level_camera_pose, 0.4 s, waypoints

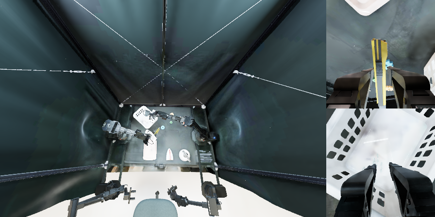R -149 1143 437, -55 83 8, 15 0 99, 19. L -68 1149 251, 42 85 33, -74 10 67, 20. Camera 1259, 1 89 45, 100 -2 0
R463786359445583508515500599019 L483787313542585533426510567020

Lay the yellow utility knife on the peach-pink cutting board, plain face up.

R472772350441580511505490599044 L485782309548586518421533551000
